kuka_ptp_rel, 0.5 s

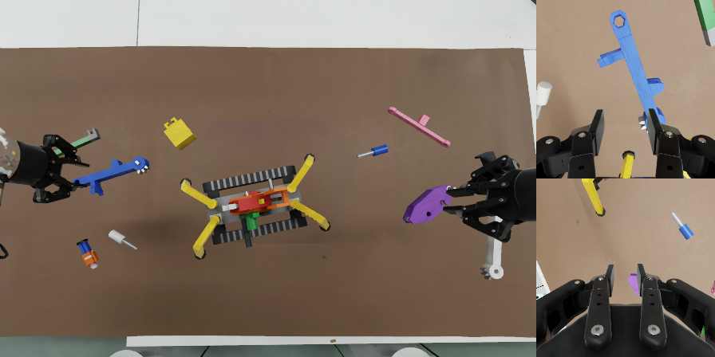R joints -1 -13 0 -122 18 106 -71, 476 -336 257, -5 30 -95, 91 -37 -16, 31. L joints 22 2 -22 -121 -9 122 -78, 544 423 126, -4 -15 -99, 100 -6 -3, 44. Camera 462 0 748, 11 0 -99, 0 -100 0

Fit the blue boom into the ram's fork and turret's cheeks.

R: PTP_REL {A1 -0.08, A2 -0.17, A3 0.19, A4 -0.21, A5 -0.14, A6 0.26, A7 -0.17}
R: GRIP(30.6)
L: PTP_REL {A1 -0.28, A2 2.87, A3 0.23, A4 -0.06, A5 5.27, A6 2.34, A7 -16.25}
L: GRIP(43.8)
